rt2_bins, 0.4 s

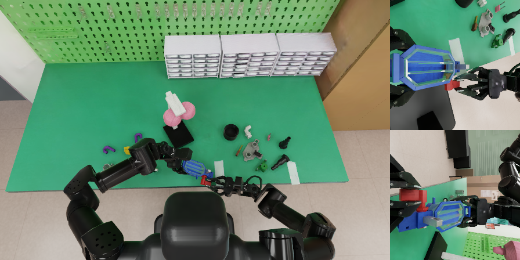R 318 -74 77, 22 95 -21, 98 -22 1, 21. L 392 36 110, -13 -56 -82, -97 22 0, 56. Camera 28 -7 1248, 45 0 -89, 0 -100 0

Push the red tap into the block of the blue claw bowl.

0 127 129 128 128 129 129 241 128 128 128 128 128 128 152
